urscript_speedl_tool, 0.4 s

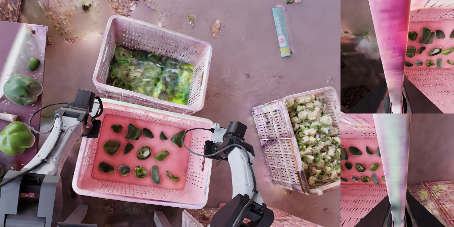R 350 863 4, -1 100 -4, 99 0 -16, 16. L -144 862 84, 0 100 -5, 99 -1 -16, 16. Camera 850, 20 96 18, 98 -20 0

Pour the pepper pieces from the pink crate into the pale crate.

speedl(in_tool([-0.017, -0.020, -0.151, -0.01, 0.06, -0.01]), a=5) # right
rq_move(255) # right
speedl(in_tool([-0.015, -0.015, -0.149, -0.02, 0.06, 0.00]), a=5) # left
rq_move(255) # left
